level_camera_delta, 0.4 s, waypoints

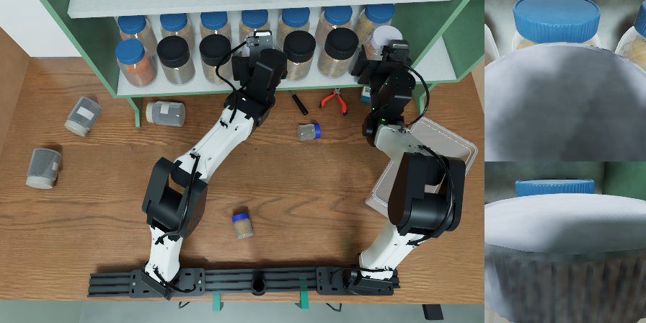R 352 660 557, 10 1 100, 100 0 -10, 86. L 31 647 538, -2 33 94, 100 -4 3, 88. Camera 916, -2 94 35, 100 2 0

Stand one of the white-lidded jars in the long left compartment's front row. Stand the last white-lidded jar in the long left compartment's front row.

R500499498499500500506 L499500497500500500505
